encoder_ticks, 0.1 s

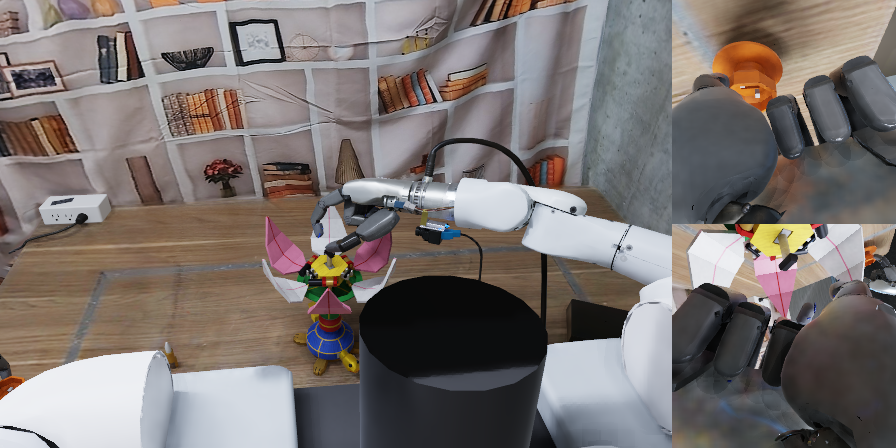R joints -19 -62 -52 -117 7 7 16, 481 21 275, -21 67 -71, -90 -42 -13, 23, tips -31 -156 226, -28 -184 226, -7 -148 128, 12 -151 122, 32 -151 116. L joints 102 57 -33 -91 23 -12 -14, 399 551 62, 12 -23 -97, 88 47 -1, 51, tips -47 139 233, -48 202 233, -12 147 136, 10 150 133, 29 151 125. Camera -204 71 813, 80 -8 -59, -10 -99 0
1830,1339,1460,720,2124,2127,2225,23,-31,-156,226,-28,-184,226,-7,-148,128,12,-151,122,32,-151,116,3209,2695,1677,1013,2307,1906,1885,51,-47,139,233,-48,202,233,-12,147,136,10,150,133,29,151,125

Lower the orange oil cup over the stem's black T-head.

1830,1339,1460,720,2124,2127,2225,24,-31,-156,225,-27,-183,226,-7,-148,128,12,-151,122,32,-151,116,3217,2693,1666,1003,2304,1910,1881,5,-47,139,233,-47,201,233,-12,147,136,10,149,133,29,151,125
